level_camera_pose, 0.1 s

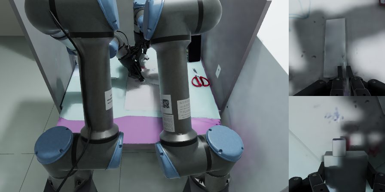R -12 688 1003, 0 100 0, -65 0 -76, 61. L -7 728 855, 54 83 -14, -24 0 -97, 8. Camera 755, 1 71 70, 100 -1 0
R497672501500600500435500424061 L498682464554583486476500403008

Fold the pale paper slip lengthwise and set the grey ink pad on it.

R508671488500600500454500411021 L498682464554583487476500403000
